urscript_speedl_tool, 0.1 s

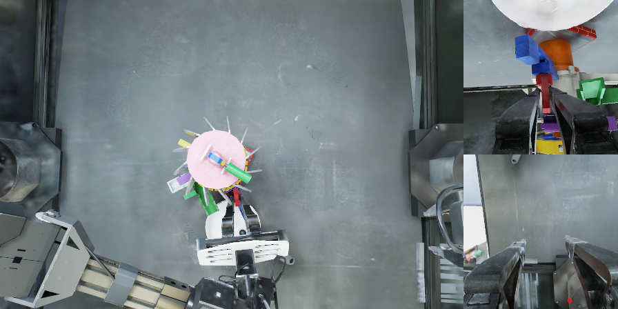R 297 479 -84, -39 90 -18, 3 21 98, 42. L 10 606 -53, -9 71 70, -99 -2 -11, 6. Camera 721, 0 100 6, 100 0 0

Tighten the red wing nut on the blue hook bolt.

speedl(in_tool([0.000, 0.000, 0.000, 0.00, 0.00, 0.00]), a=5) # right
rq_move(75) # right
speedl(in_tool([0.000, -0.006, 0.002, 0.00, 0.00, 0.00]), a=5) # left
rq_move(255) # left
